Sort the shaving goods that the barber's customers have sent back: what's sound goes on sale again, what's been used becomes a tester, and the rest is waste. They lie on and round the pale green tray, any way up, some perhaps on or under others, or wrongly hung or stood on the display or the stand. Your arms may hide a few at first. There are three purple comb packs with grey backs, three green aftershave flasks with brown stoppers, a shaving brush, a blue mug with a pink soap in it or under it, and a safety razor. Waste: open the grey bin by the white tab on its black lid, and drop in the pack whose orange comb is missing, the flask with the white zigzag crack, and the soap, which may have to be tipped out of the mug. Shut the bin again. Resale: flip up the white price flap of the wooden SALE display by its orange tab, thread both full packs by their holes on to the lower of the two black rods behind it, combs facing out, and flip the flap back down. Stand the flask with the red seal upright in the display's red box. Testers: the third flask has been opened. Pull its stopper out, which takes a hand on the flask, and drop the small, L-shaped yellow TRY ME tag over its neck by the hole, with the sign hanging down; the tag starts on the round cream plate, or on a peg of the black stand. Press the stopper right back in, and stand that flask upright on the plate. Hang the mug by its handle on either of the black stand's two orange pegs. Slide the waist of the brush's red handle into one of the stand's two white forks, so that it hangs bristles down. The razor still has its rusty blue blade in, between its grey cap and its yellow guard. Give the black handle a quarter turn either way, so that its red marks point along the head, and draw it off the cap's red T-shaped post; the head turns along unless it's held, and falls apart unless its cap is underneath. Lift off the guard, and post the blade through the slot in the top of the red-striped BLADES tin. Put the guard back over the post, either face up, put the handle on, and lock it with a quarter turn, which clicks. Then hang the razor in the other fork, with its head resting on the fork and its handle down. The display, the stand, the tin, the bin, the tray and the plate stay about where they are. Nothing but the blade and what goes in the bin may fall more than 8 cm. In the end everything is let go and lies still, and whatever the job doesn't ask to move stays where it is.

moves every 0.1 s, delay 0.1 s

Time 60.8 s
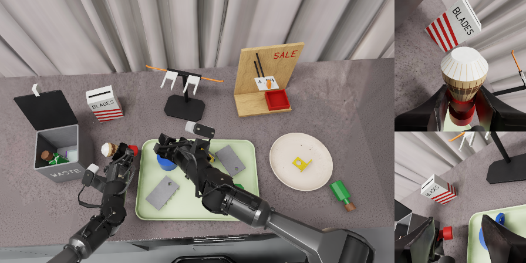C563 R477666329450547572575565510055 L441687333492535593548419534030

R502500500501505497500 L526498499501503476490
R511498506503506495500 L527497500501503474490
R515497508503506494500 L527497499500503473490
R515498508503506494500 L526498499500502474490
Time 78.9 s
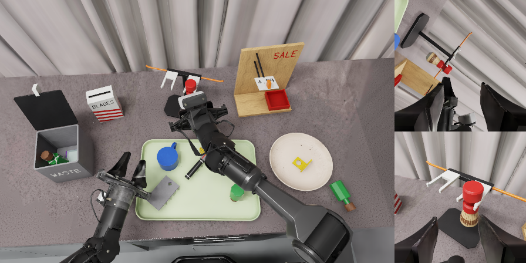C563 R491668357467544583593497538061 L455668318525501597442420516043

R483527464492486497526 L488494490505503515500
R487520474494489499506 L492497494503502512500
R486521475494490499500 L490495494504500510500
R485524473494489499500 L486492493504499509500
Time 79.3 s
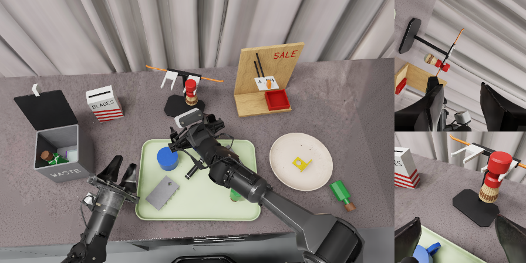C563 R488675348460551576587497549087 L451665315527499596452413513043

R483529469492487498500 L482489492505498509500
R485523475494490499500 L487493495503498507500
R484524476494490499500 L495498499501499505500
R483525476494490499500 L499502502499500503500
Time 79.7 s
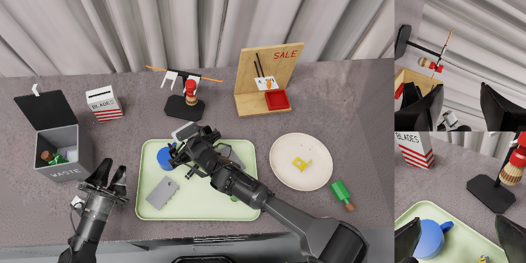C563 R485683340454557568581496558087 L446661312526495597459409507043

R482526475494489499500 L500503503
R485520481495492500500 L500503503
R487518485495494501500 L500503503
R488517488496496501500 L500502503
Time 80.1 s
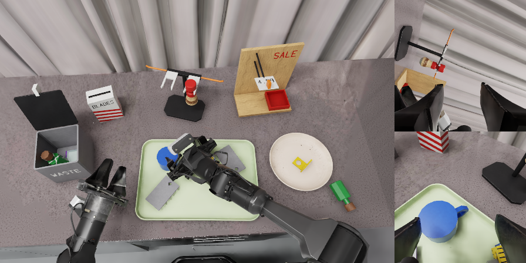C563 R482690332450562560575496566087 L446661312527496596461408507043

R489518489495496501500 L500501503
R489517490496496500500 L500500502
R490517492496497500500
R490517492496497501500
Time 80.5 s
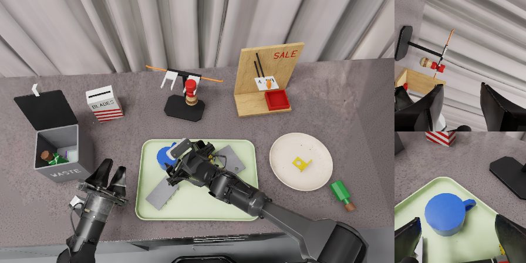C563 R481693330449564558573496569087 L446661312527496596461408507043

R490517493496498501500
R490516493496498501500
R490516493495498501500
R491514495496498501500
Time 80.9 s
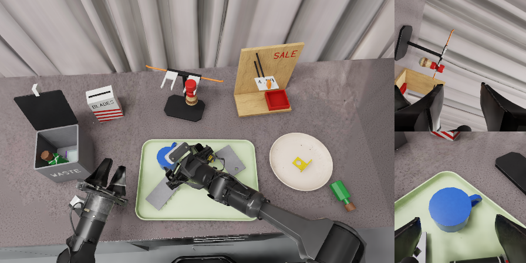C563 R480695328449565556571496570087 L446661312526496596460409507043

R492512496496498501500
R493510497497499502500
R493509498497500502500
R494508498497500502500
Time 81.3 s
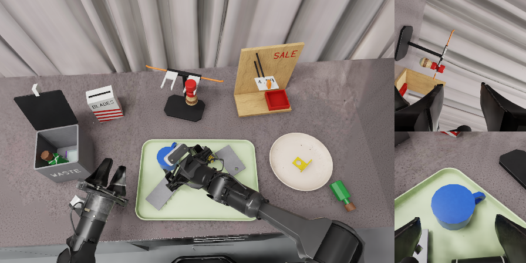C563 R480697327449566554570495571087 L446661312526497596460409508043

R494508498497500502500
R495506498498500502500
R496503499
R498501499
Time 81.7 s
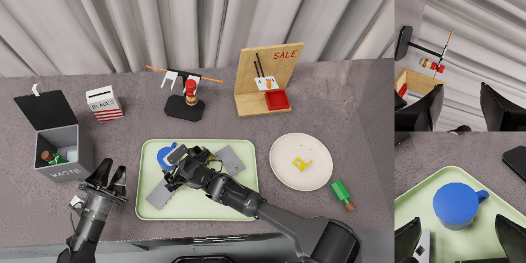C563 R478698327448567553570498572087 L446661312526496596460409507043

hold
hold
hold
R495506506
R490511510
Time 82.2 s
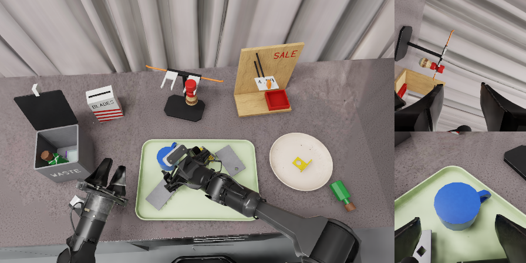C563 R478699327448567553570498571087 L446661312526496596460409507043

R490510511
R491506511
R492503511
R492501510502499501500
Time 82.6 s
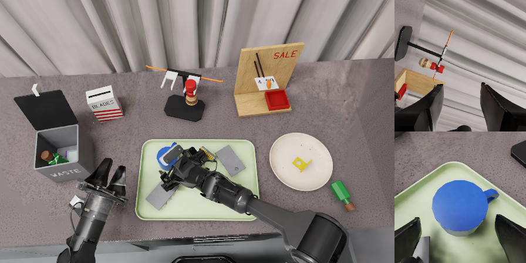C563 R475704329448568552570499572087 L446661312526496596460409507043

R493501509
R497498508
R498497508
R498497509
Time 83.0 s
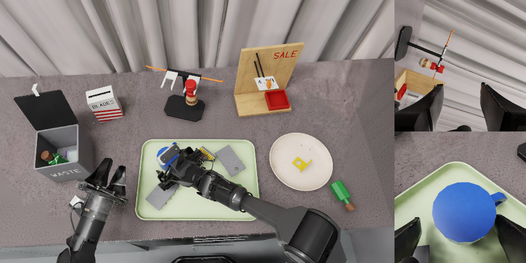C563 R472707330447568551569500572087 L446661312526496596460409507043

R497498510
R497499510
R499496508
R501494507
